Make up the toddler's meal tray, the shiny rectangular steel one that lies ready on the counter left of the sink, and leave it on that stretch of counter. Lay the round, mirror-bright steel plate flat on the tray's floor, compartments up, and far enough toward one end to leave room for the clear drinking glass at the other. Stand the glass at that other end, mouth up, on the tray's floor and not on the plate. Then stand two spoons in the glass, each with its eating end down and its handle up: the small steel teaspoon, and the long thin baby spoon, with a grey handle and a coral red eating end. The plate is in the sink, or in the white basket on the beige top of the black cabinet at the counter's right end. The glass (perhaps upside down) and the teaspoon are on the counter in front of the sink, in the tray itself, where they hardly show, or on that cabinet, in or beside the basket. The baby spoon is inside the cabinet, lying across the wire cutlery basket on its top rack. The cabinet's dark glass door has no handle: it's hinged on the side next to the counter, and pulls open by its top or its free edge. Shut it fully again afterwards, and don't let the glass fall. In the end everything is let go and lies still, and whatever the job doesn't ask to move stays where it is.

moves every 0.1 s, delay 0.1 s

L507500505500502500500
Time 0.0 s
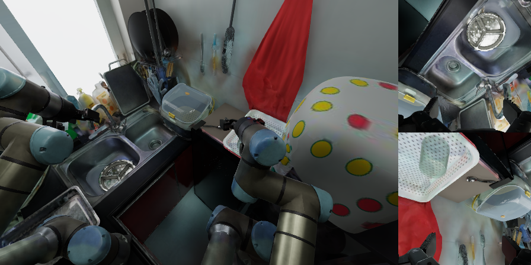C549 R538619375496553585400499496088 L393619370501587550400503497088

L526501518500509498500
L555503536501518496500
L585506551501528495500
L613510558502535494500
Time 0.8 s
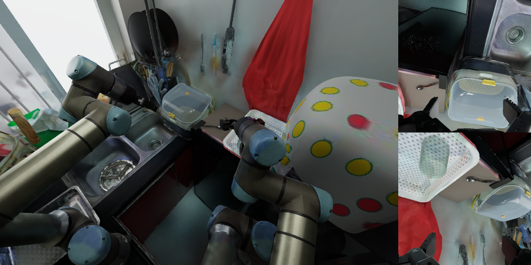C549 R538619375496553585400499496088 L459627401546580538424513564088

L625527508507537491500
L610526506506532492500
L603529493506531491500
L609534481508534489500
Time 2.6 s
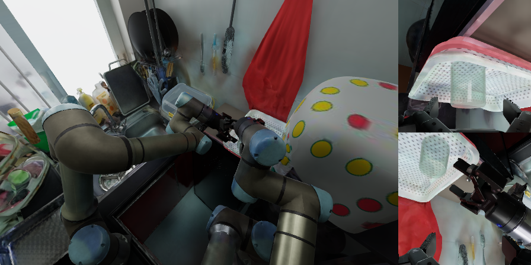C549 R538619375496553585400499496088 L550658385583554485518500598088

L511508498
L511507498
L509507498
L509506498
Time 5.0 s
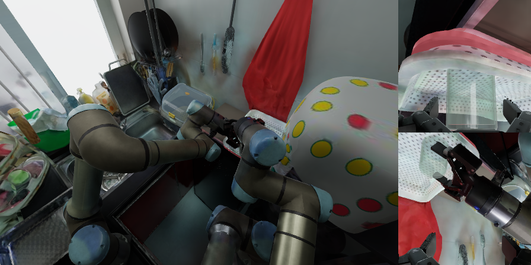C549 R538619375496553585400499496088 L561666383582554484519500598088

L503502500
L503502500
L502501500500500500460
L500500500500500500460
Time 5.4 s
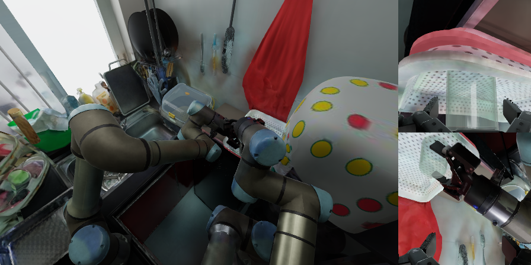C549 R538619375496553585400499496088 L562666383582554484519500598086

L500500500500500500460
L500500500500500500460
L500500500500500500460
L500500500500500500460
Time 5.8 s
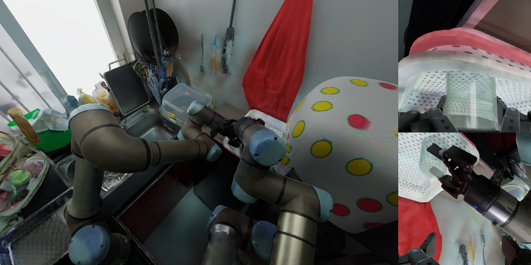C549 R538619375496553585400499496088 L562666383582554484519500598065

L500500500500500500460
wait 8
L500484501
L499468502
L496455504
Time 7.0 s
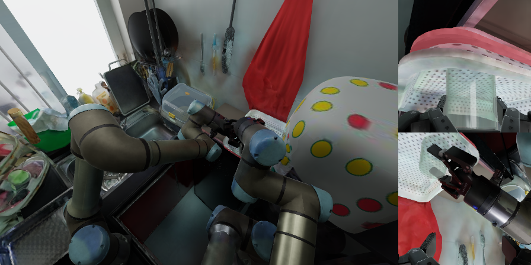C549 R538619375496553585400499496088 L562662383582555484519500598065

L492455505
L480460512
L469463518
L459466524
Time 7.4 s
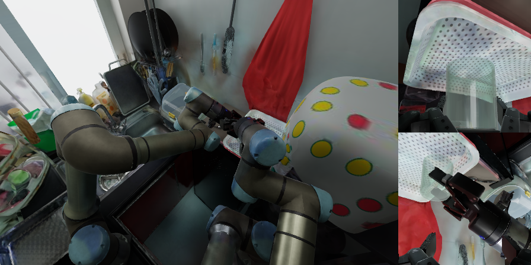C549 R538619375496553585400499496088 L555648387582555484519500598065

L457466524
L456467519500498501490
L455467513500497502490
L455466502500495503490
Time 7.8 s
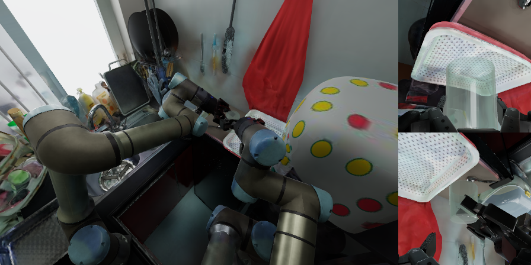C549 R538619375496553585400499496088 L539637393582556486517501599065

L453467497501495504490
L453467488501493505490
L453467486501493506490
L453468483501492506490
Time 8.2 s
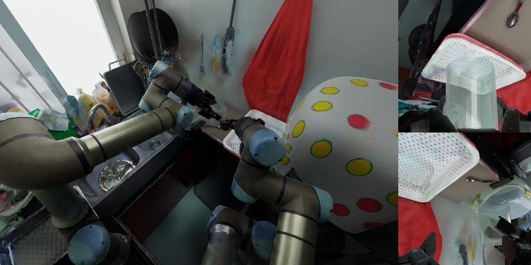C549 R538619375496553585400499496088 L522625390579561492509501600065

L453468484501492506490
L469479490501495503490
L487490496
hold
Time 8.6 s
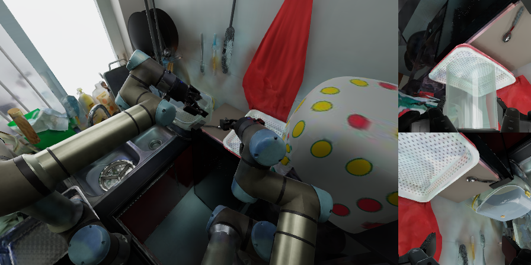C549 R538619375496553585400499496088 L510617385576565498503500600065

hold
hold
L494505504499498502490
L477519513496493507490
L449540525493485514490
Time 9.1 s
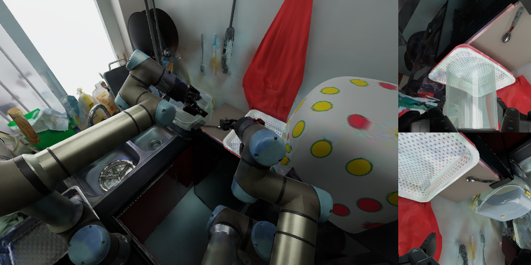C549 R538619375496553585400499496088 L508619387574567499500502600065

L419558531489478522490
L390571528486474528490
L365579517483471533490
L407551507489481522490
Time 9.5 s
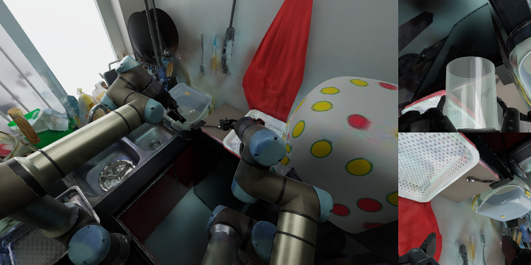C549 R538619375496553585400499496088 L471644396548588504467514593065

L396549494487480524490
L373552476483477528490
L388544478486480525490
L390535463485483524490
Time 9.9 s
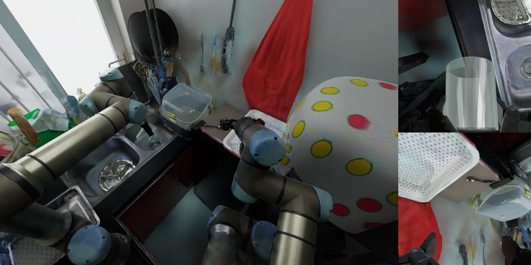C549 R538619375496553585400499496088 L428663388517598494438515577065

L379531445482482527490
L394526450484484523490
L408514444485487522490
L408508433482488522490
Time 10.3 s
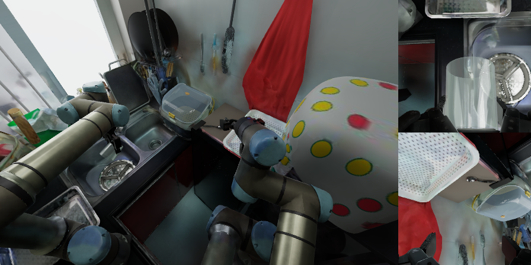C549 R538619375496553585400499496088 L395672372494597476423510563065

L386506411477486528490
L413498422480490521490
L438494439485494516490
L464494462491496509490
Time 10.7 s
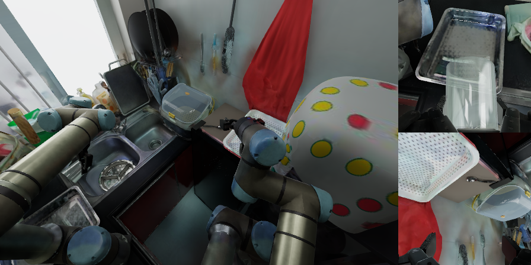C549 R538619375496553585400499496088 L361672341473582449413501549065

L485497483496498504490
L496499496
hold
hold
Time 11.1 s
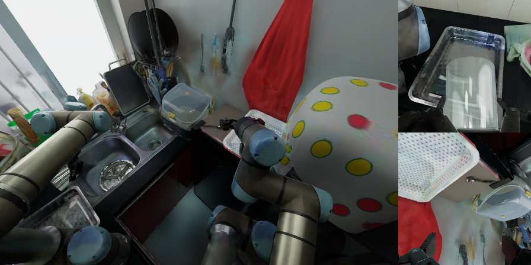C549 R538619375496553585400499496088 L357672337471579446412500547065

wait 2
L497505499
L489520496
L479540489501501500490
L469556481
L464564471
L463567463500500499490
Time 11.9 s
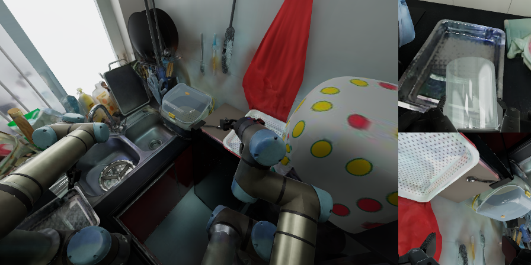C549 R538619375496553585400499496088 L347690331471579447412500548065

L466563456
L472554455
L479541460
L488526473
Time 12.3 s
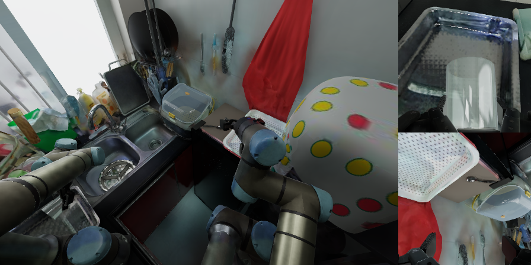C549 R538619375496553585400499496088 L337710315471580447412500548065

L495511488
L499503497
hold
hold
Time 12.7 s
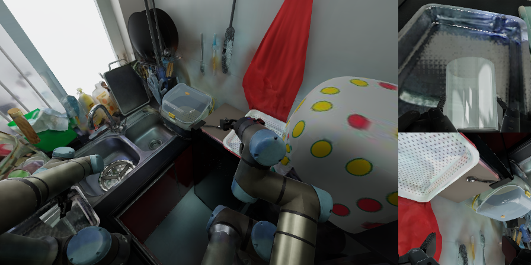C549 R538619375496553585400499496088 L336713312471580447412500548065

hold
L499502499
L499505499
L499506498
L500506498
L500505498
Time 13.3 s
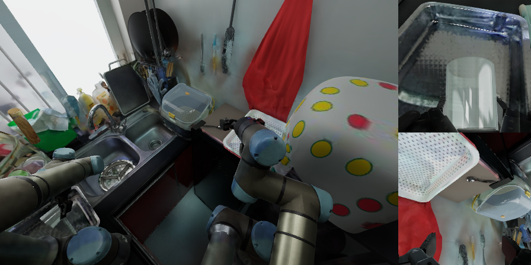C549 R538619375496553585400499496088 L335715311471580447412500548065

L500504499
L499503499
L499503499
L499503499
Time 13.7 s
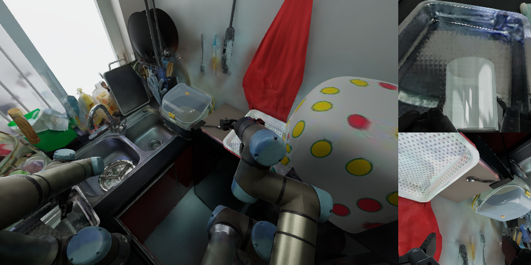C549 R538619375496553585400499496088 L335716311471580447412500548065

L500503499
L500503499
L500503499
L500503500
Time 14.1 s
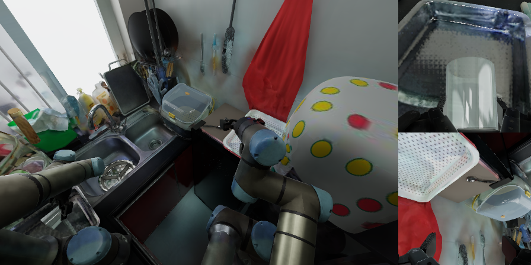C549 R538619375496553585400499496088 L335717310471580447412500548065

L500503499
L500503499
L499503499
L499502499
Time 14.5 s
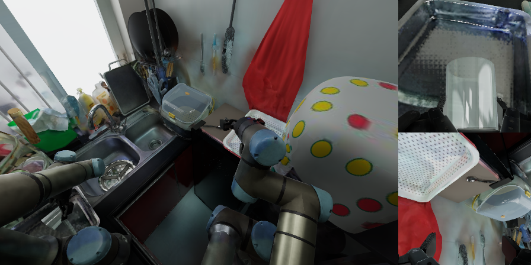C549 R538619375496553585400499496088 L335718310471580447412500548065

L499502499
L500503499
L500502500
hold
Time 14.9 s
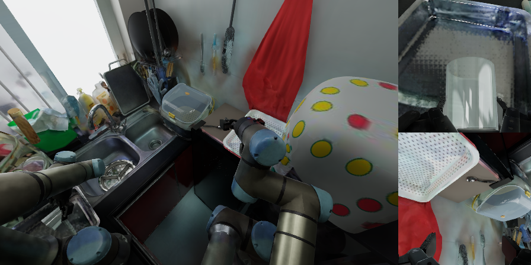C549 R538619375496553585400499496088 L335719310471580447412500548065

hold
hold
hold
L500500500501499500524
L500500500501499500524
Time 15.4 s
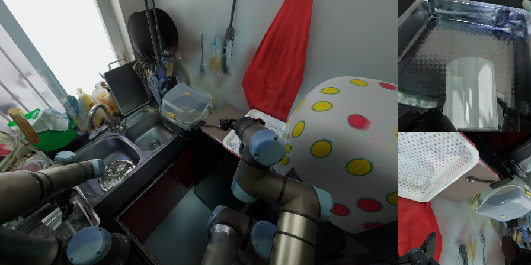C549 R538619375496553585400499496088 L335719310471580447412501548065

L500500500501500500524
L500500500500500500515
hold
hold
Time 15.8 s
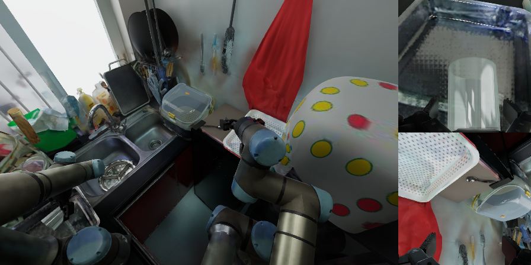C549 R538619375496553585400499496088 L335719310471580447412500548088

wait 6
L500500500507500496500
L500500499514500492500
L500499499519500489500
L500499499519500489500
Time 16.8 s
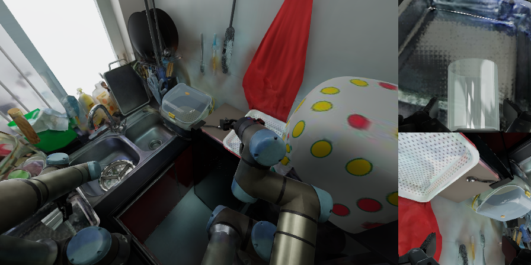C549 R538619375496553585400499496088 L335719310478588459412500547088

L499499499519500490500
L499499499519500490500
L499499499519500489500
L500499499519501489500
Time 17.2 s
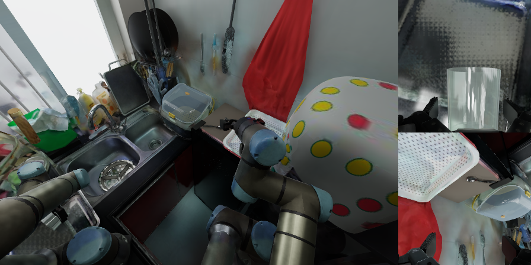C549 R538619375496553585400499496088 L335719310490598482412500547088

L500499499519501489500
L500499499519500490500
L499499499519500489500
L500500499519500489500
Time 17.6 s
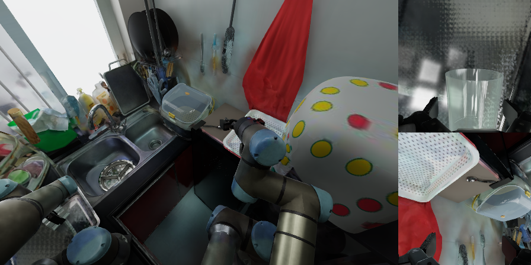C549 R538619375496553585400499496088 L335718309503600507412500547088

L499500499519500489500
L499499499519500490500
L499499499513500494500
L500499500513501493500
